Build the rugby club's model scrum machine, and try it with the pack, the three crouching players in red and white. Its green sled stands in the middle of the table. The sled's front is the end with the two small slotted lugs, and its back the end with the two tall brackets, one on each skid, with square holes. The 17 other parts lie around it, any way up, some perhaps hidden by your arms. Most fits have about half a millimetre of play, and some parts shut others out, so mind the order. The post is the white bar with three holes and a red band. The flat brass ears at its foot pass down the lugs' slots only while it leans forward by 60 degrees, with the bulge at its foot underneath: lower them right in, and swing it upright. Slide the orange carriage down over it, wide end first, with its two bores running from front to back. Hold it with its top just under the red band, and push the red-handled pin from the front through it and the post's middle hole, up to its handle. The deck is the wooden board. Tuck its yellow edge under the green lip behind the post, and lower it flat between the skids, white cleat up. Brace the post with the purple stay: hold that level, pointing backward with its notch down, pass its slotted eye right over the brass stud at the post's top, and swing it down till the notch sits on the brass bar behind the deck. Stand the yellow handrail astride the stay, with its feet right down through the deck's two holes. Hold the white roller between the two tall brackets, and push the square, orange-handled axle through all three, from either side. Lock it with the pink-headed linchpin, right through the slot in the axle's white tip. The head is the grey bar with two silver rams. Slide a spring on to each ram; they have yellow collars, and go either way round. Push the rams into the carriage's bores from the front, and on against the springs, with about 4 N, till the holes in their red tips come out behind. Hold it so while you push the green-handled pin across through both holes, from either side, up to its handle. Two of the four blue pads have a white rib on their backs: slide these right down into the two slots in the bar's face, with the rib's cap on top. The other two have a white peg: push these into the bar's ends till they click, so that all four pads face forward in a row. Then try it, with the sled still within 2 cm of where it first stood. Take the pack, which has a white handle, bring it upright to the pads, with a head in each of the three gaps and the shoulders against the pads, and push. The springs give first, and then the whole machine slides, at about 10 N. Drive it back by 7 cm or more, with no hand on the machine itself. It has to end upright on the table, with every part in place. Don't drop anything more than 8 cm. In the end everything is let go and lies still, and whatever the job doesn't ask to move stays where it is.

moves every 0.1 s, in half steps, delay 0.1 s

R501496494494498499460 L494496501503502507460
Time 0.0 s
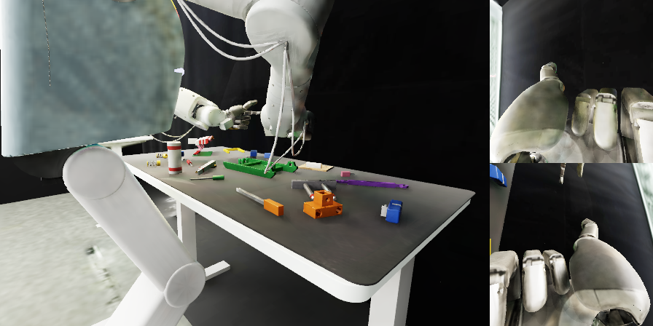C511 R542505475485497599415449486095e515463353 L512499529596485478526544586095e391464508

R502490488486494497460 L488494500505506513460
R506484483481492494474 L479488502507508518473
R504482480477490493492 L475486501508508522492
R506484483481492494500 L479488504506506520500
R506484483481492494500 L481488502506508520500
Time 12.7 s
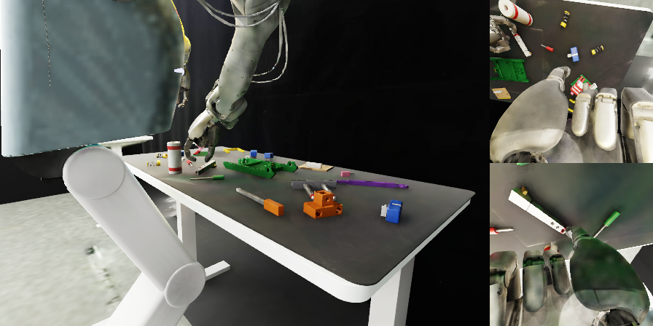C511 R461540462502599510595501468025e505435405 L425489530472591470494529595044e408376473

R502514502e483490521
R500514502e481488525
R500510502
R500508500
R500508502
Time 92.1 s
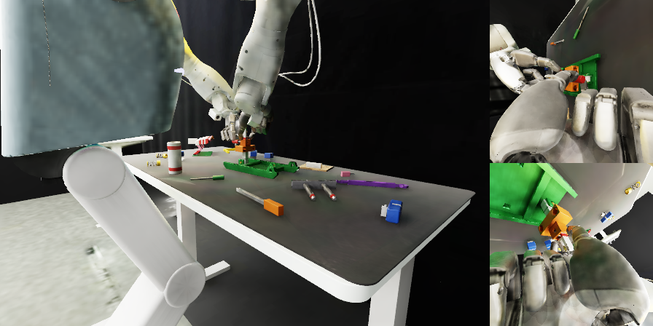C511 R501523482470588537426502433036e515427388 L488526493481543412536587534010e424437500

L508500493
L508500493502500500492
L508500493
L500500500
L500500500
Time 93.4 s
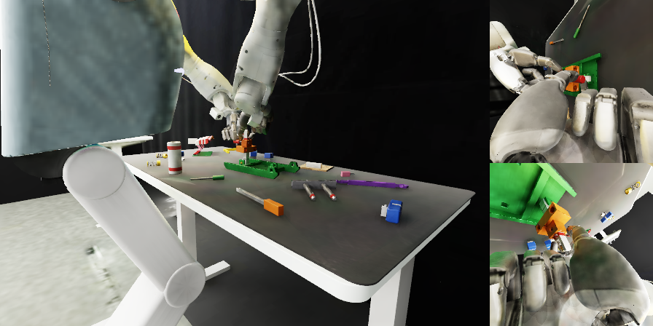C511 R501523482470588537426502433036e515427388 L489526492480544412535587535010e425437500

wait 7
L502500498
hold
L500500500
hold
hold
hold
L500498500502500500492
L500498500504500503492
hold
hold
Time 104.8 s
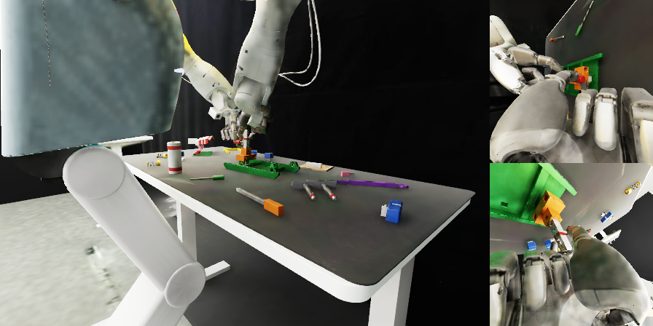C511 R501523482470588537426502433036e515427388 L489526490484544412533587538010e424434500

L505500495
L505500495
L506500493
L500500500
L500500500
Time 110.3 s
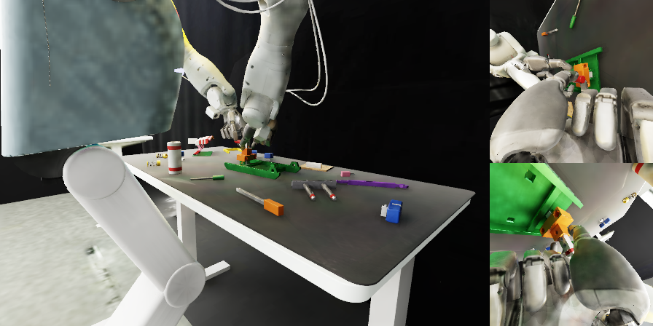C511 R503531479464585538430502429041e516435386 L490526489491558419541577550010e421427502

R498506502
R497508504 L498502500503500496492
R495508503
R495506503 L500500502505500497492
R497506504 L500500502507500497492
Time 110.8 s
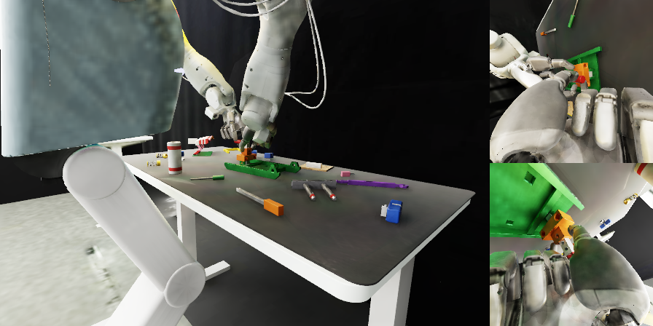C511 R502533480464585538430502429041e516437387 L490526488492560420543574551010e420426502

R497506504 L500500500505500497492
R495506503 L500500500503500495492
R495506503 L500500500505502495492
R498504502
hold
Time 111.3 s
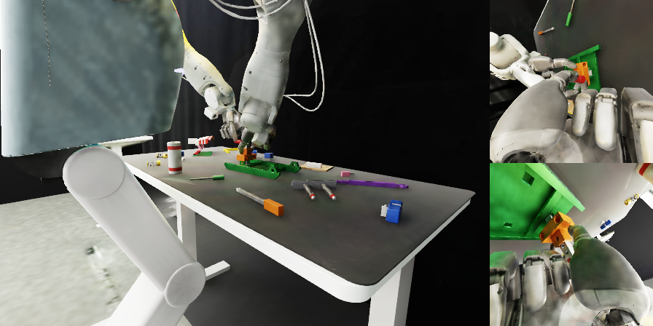C511 R501535480464585538430502429041e515438388 L490526489493562422545572553010e420425502

hold
hold
hold
hold
hold
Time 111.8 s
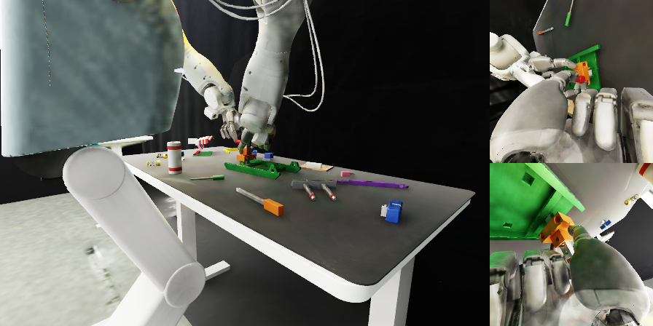C511 R501535480464585538430502429041e515438388 L490526489493563422545571553010e420424502

R498500502496500497460
R496500501495500495460
R498500502496500497478
R498500502498500498478
R498500500498500500478
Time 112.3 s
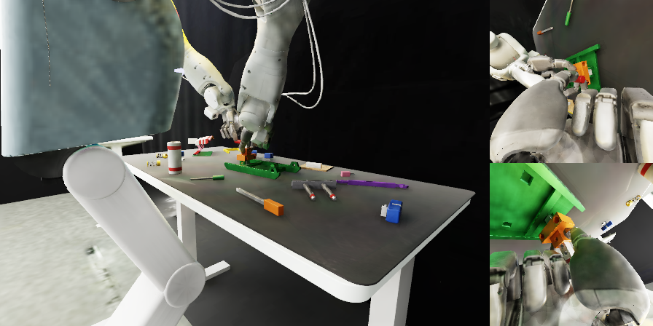C511 R501535481466587536430502429025e515437389 L490526489493563423545571554010e420424502

hold
L498500502
L495500503
R500500500 L492500507
R500498500 L490500508
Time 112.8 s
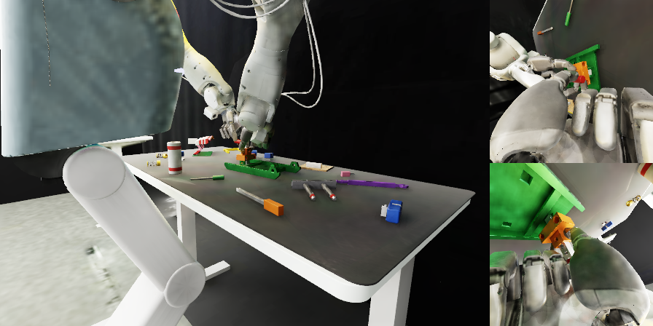C511 R500535481466587536430502429025e515436389 L490526489494563422546571554010e419424502

R500494500 L487500512
R502490500 L489500512
R502492500 L494500507
R500492500 L497500505
R500490500 L494500507
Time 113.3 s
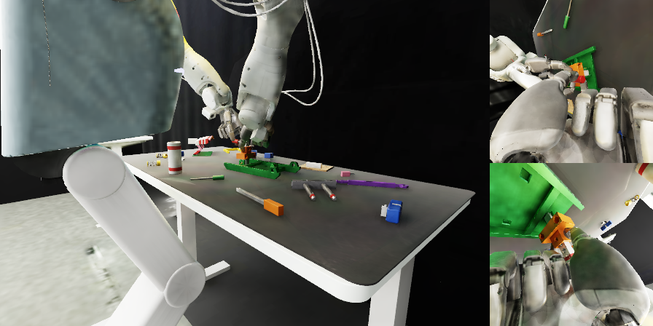C511 R500533481466587535430501429025e515435389 L487526491493563422545571553010e418424503

R502490500 L494500507
R502492500 L494500507
R500492500 L497500504
R500492500
R502492500
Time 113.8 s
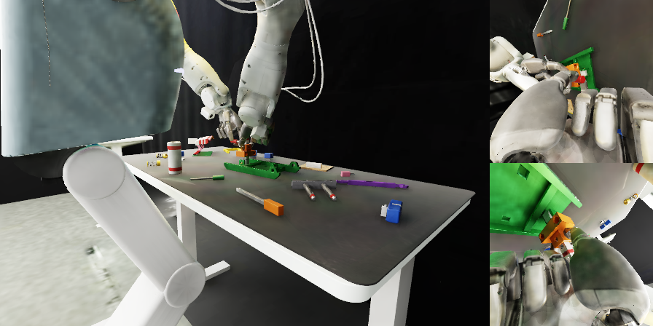C511 R500531481466587535430501429025e515434389 L486526492493563422545571553010e418424504

R502492500
R500490500
R502492500
R502492502
R500492500
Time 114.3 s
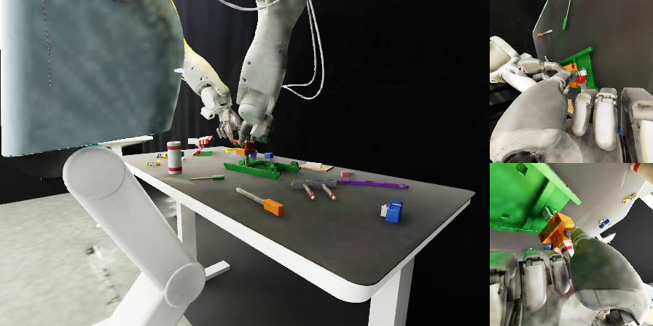C511 R500530481466587535430501429025e515432388 L486526492493563422545571553010e418424504

R500490500
R502490500
R502492500
hold
hold
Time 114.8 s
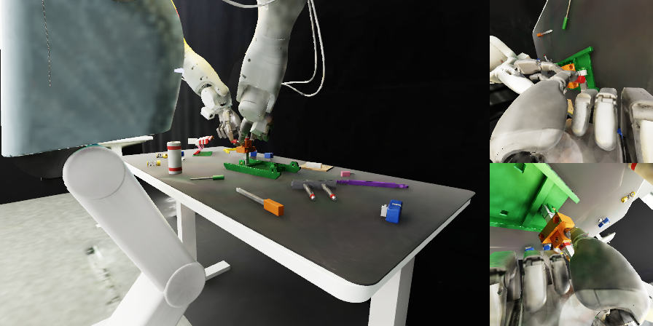C511 R501528481466587535430501429025e515431387 L486526492493563422545571554010e417424504

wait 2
L498502498496494501492
L497502495494488501492
L495502497496488501492
L498500500498494502492
hold
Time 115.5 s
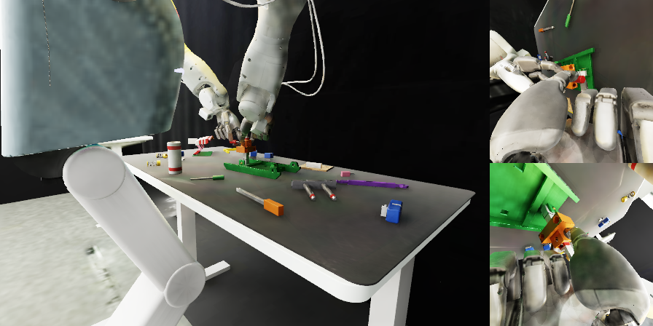C511 R501528481466587535430501429025e515431387 L486527492498560420541573554010e416424505

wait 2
L501500496
L504500493
L506500493
L505500495
L507500495
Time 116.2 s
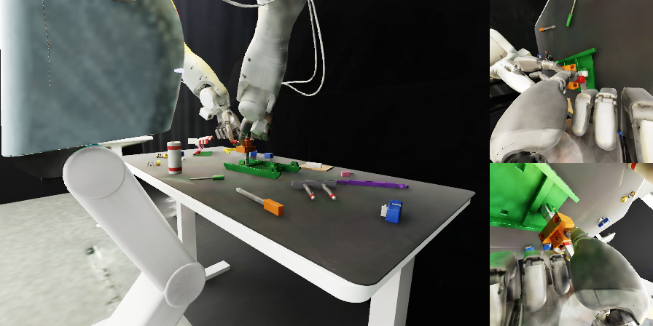C511 R501528481466587535430501429025e515431387 L486526490498560420541574554010e417424504

L507500495
L505500495
L505500495
L505500495
L505500495
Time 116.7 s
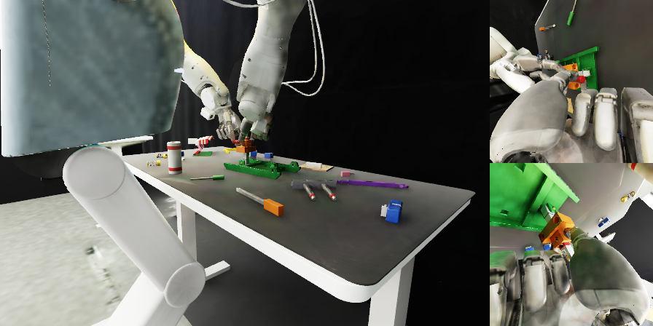C511 R501528481466587535430501429025e515431387 L488526489498560420541574554010e417424504

L505500495
L505500495
L505500495
L508500493
L508500493
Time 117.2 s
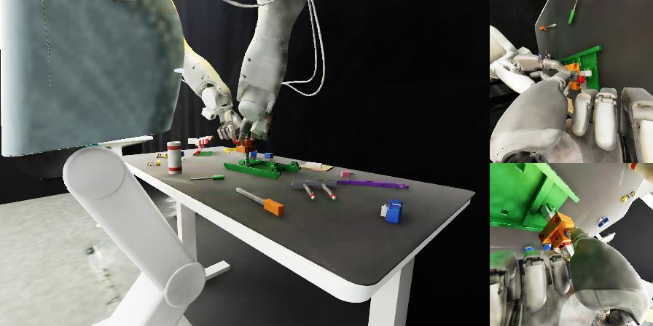C511 R501528481466587535430501429025e515431387 L489526488498560420541574554010e418424503

L505500495
L505500495
L505500495
L507500495
L505500495
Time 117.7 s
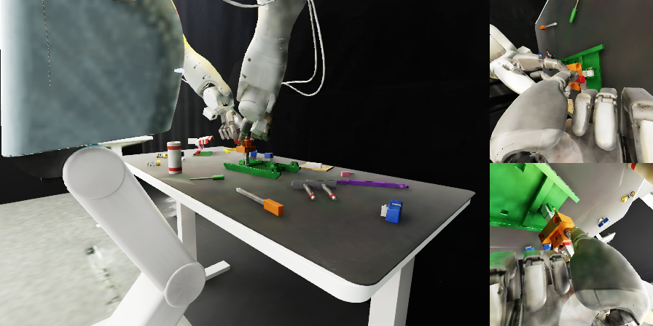C511 R501528481466587535430501429025e515431387 L491526487498560420541574554010e419425503

L505500495
L508500493
L508500493
L505500495498500498492
hold
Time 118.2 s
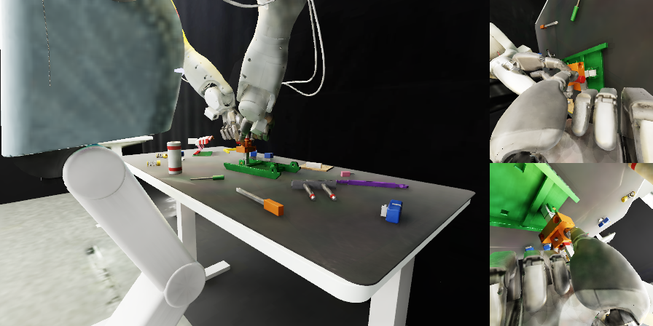C511 R501528481466587535430501429025e515431387 L492526486498560420541574554010e420425502

L500500500
hold
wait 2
R500500500500500500516 L500500500500500500517
R500500500500500500516 L500500500500500500517
R500500500500500500515 L500500500500500500512
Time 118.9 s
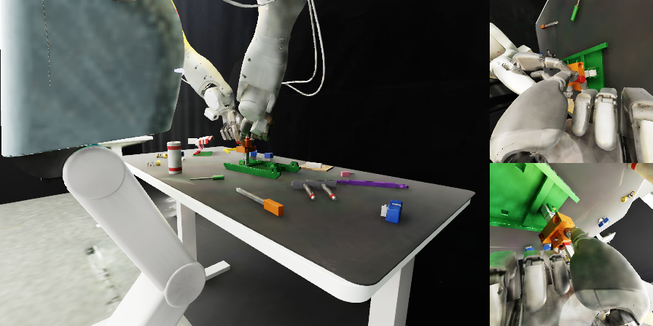C511 R501528481466587535430501429029e515431387 L492526486499560420541573554016e420425502

R500502500
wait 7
R500496500 L500498502
R500494498 L499496504
R502494498 L499498504
R502494498 L499498506
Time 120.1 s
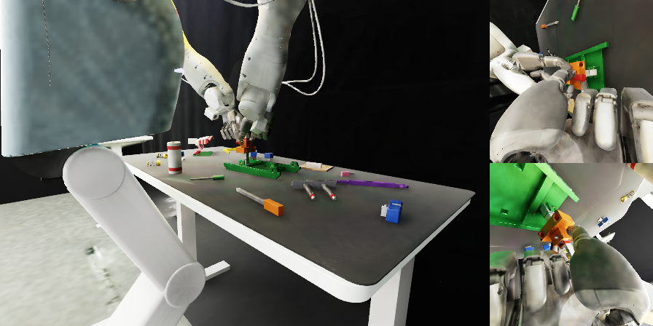C511 R501527481466587536430501429036e515431387 L492526486499560420541573554022e420425502

R503494496 L501496506
R505494497 L501494506
R503496496 L501494506
R503494496 L501496506
R505494497 L499496506
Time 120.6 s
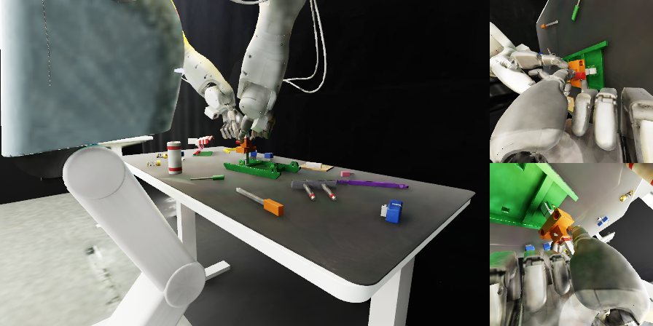C511 R501525480466587536430501429036e516429386 L492525487499559420541574554022e420425503

R505494497 L499494506
R503494496 L501494506
R503494496 L501494506
R503494496 L500494508
R503494496 L500494508
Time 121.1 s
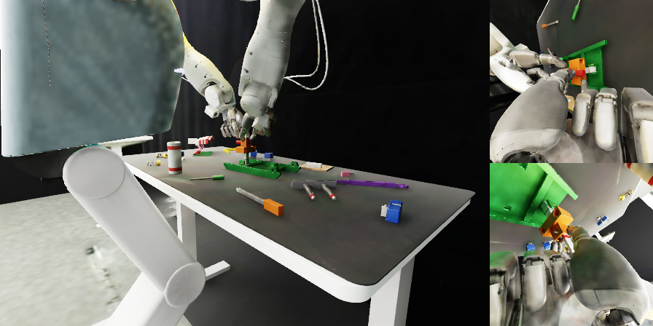C511 R502524479466587536430502429036e516428385 L492524489499559420541574554022e419424503

R505494497 L499496506
R505494497 L499496506
R503494496 L500494508
R503496496 L501496506
hold
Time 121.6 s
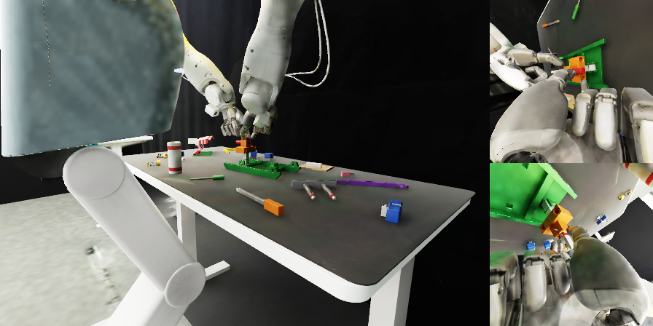C511 R503522479466587536430502429036e516427384 L492523490499560420541574554022e419424503

hold
hold
hold
R508472491500500498535
R516442483500500498535
R537442487500500500518
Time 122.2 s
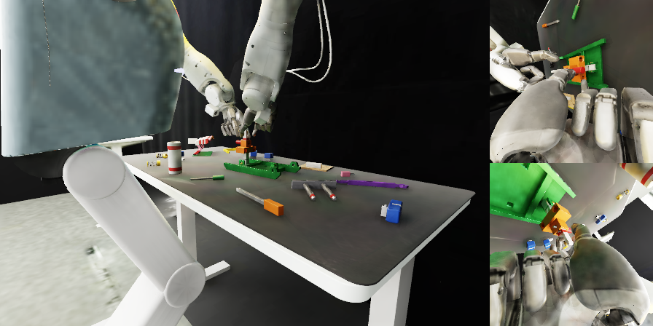C511 R504516477466587535430502428068e517424381 L492523491499560420541573554022e419424503

R551456490
R530476494
R508494500
hold
hold
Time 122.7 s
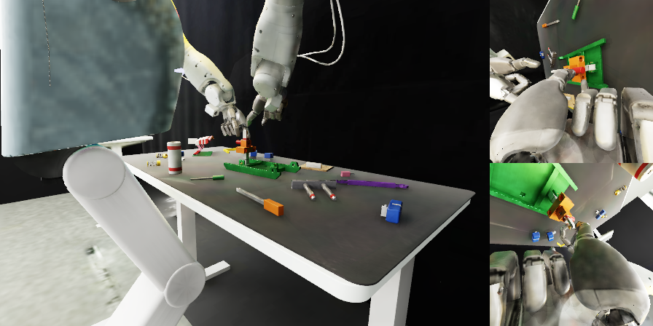C511 R511510476466587535430502429070e517420377 L492523491499560420541573554022e419424503

R506502501500504500500e500502502
R523510509502514502500e500506510
R545522518501526504500e498514520
R563532519499538506500e496520530
R580538519499548506500e494524538
R590544517501556506500e491528541
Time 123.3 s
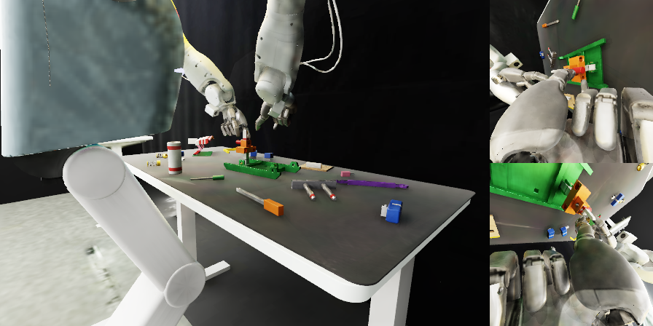C511 R525516480474586544413498452070e516424382 L492523491499560420541573554022e419424503

R598550510501562504500e488534547
R598550502499564504500e486538548
R589548494501566506500e484538546
R581546486501566504500e481540543
R567544481501562504500e479540541
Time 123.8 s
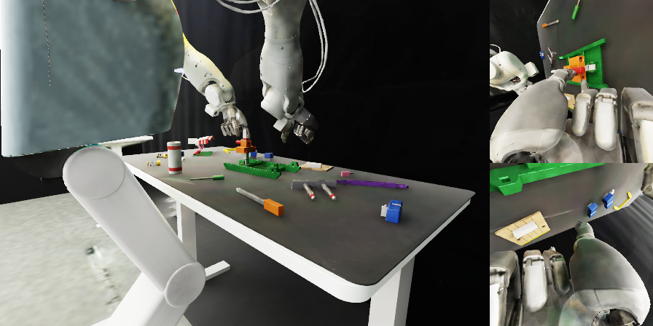C511 R551529479501584554401494512070e512433394 L492523491499560420541573554022e419424503

R554538478503556505500e480536537
R539532478503550505500e479532532
R524526481501540504500e483526525
R515520487502528502500e486520518
R508512491502518502500e492512511
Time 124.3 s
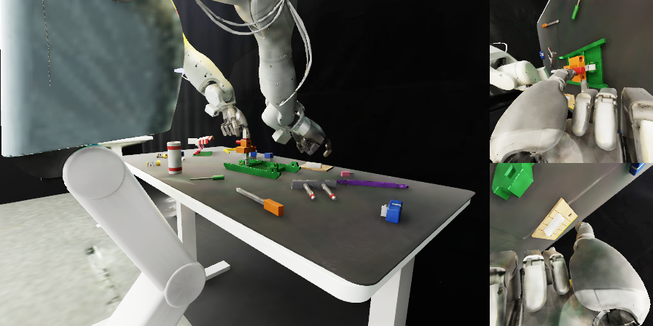C511 R561537473520583551415489551070e508440401 L492523491499560420541573554022e419424503

R501504496500506500500e497504504
hold
hold
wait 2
R502508502
R501516504
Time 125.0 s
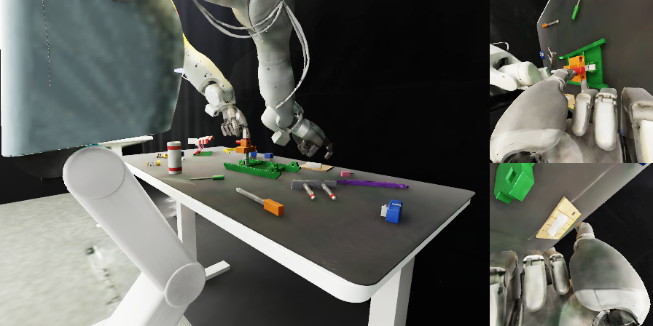C511 R561538473522583551416489554070e507442402 L492523491499560420541573554022e419424503

R499518506
R499516506
R499514506e487508516
R499512506e486506518
R499508506500500500500
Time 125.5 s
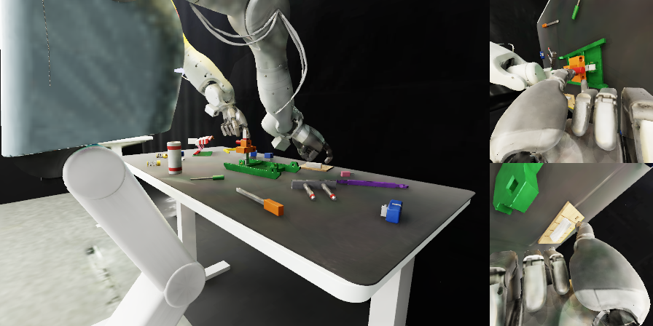C511 R561542474522583551416489554070e505446405 L492523491499560420541573554022e419424503

R500508502
R500508502
R500510502
R500510502
R500508502
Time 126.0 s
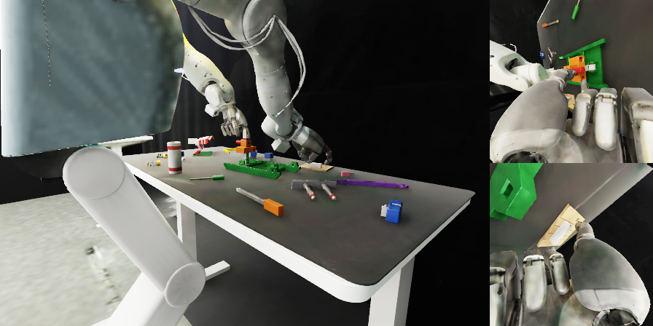C511 R561544475522583551416489554070e503448406 L492523491499560420541573554022e419424503

R500508502
R500508502
R500508502
R500508502
R498510502
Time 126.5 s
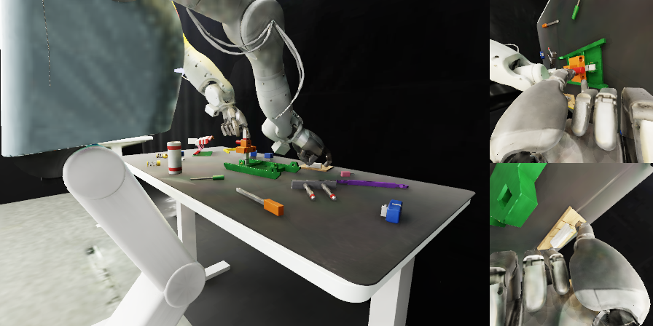C511 R562546476522583551417489554070e502451406 L492523491499560420541573554022e419424503

R498508502
R500508502
R500508500
R498506500e492500509
R496506497e494496507
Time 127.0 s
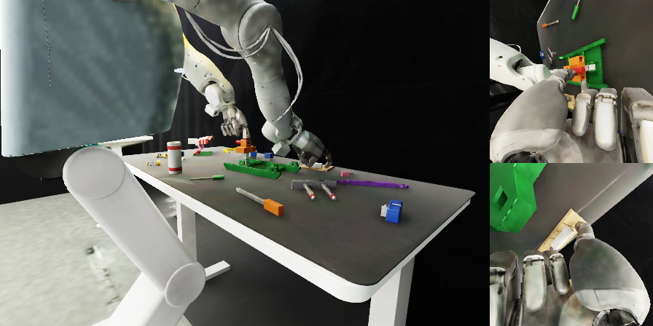C511 R562547476522583551416489554070e501453407 L492523491499560420541573554022e419424503

R494506499
R496504499
R496504497
R496506497
R496506499
R496504499
R495504497
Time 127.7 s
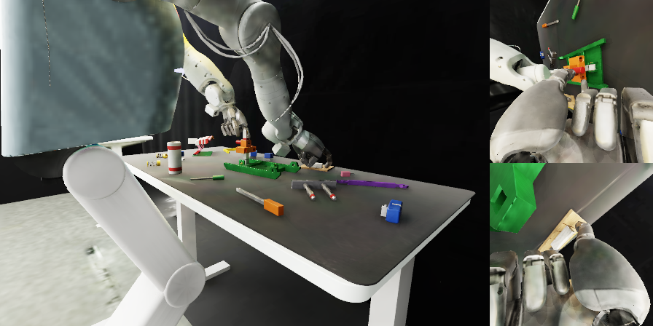C511 R562547477523583551416490554070e501452408 L492523491499560420541573554022e419424503

R495506497
R496506497
R496504497
R496504497
R496502497
R496502499
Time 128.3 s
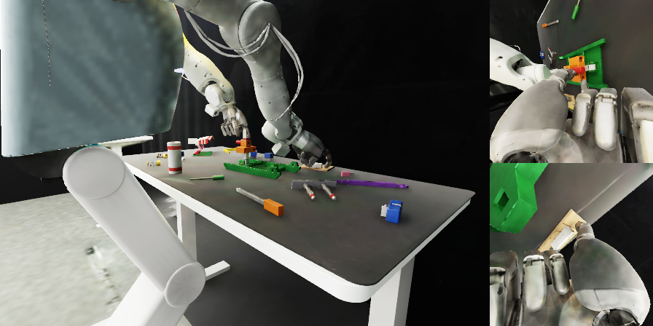C511 R562547476522583551416490554070e501452408 L492523491499560420541573554022e419424503

R498504500
R498504498
R498504498
R498504500
R496504499
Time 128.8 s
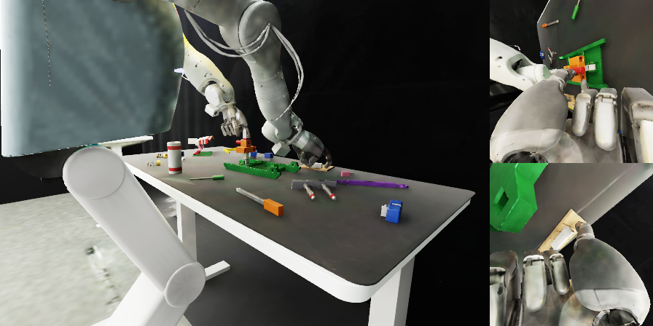C511 R562547476522583551416489554070e501452408 L492523491499560420541573554022e419424503

R496504497
R496504497
R498502500
R498502500500500502460
R496504497500500502460
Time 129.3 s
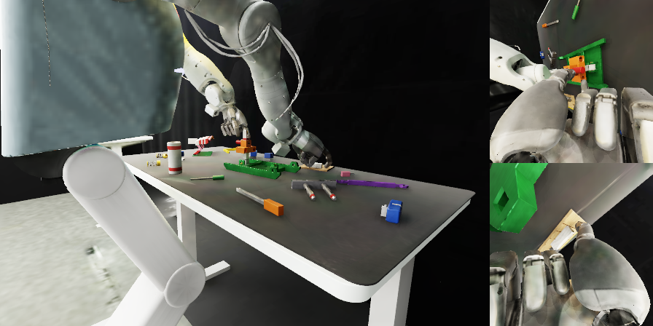C511 R562547477522583551416489554062e501452408 L492523491499560420541573554022e419424503

R496506497500500502460
R496506497500502502460
R496506497498502502460
R496506497
R496506497
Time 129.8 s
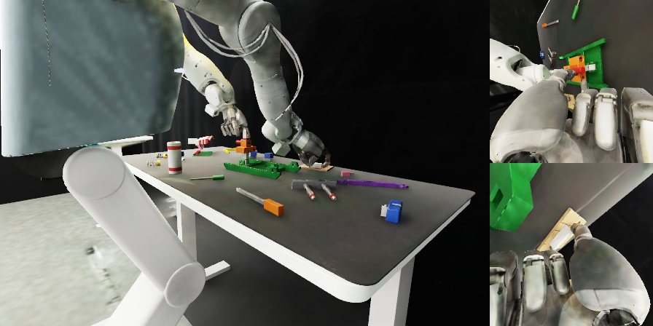C511 R562547477523583551416490554054e501451408 L492523491499560420541573554022e419424503

R496506497
R496506497
R496506497
R496506497
R496506497
R495506497
R491484492 L500486510
R490462490 L501470523
R491462494498492500490 L512480523498494500500
R487478495496484499490 L519496516498488500500
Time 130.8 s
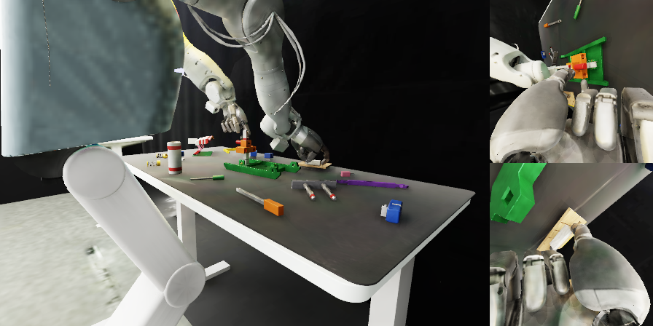C511 R559542475520584550415489552054e503445407 L493519494500559419541574554022e418423503

R487484495496482499490 L522502513496488501500
R491486496496484499490 L522500511496490499500
R489488496496484499490 L520508504496490499500
R485488495496482499490 L522514503494486499500
R485488495494480499490 L522518501494484501500
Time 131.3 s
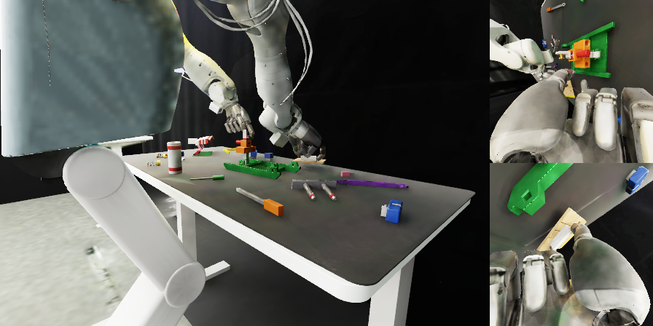C511 R555539474512586549408491538054e505437405 L499520497510556417535576555022e419427503

R489490496496484499490 L516514499496488501500
R489490496496484499490 L517514497496488499500
R485490495494482499490 L520516500496484499500
R485490495494480499490 L522518501494484499500
R489492496496484499490 L518514500496488499500
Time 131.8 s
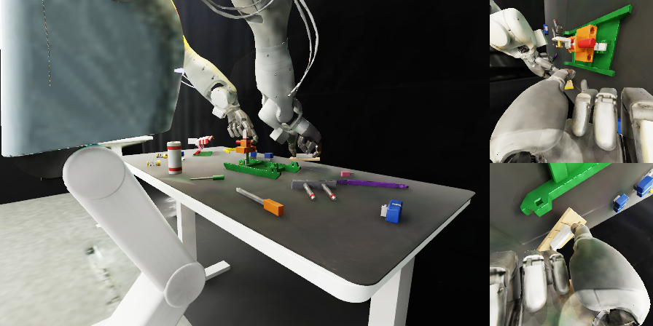C511 R551537472505589546403493524054e506432404 L504524497520552417528578556022e421431502

R485490495496482499490 L513512499496492499500
R479490494494476499490e510482484 L515510499496490499500
R481490494495478497490e512484482 L513510497496490499500
R481490492494480499490 L509504498
R479488494494476499490
